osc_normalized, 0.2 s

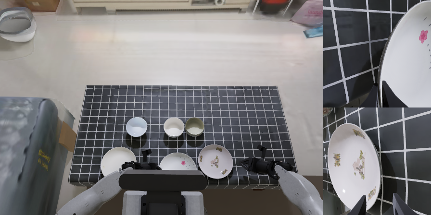R 360 -400 86, 33 61 -72, -7 -75 -66, 29. L 325 27 73, 19 -64 -74, -6 -76 64, 5. Camera 61 -8 1307, 45 2 -89, 1 -100 -2

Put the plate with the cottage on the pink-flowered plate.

[0.000, 0.000, 0.000, 0.000, 0.000, 0.000, 0.34, 0.002, 0.006, 0.044, 0.013, 0.005, -0.006, 1.00]
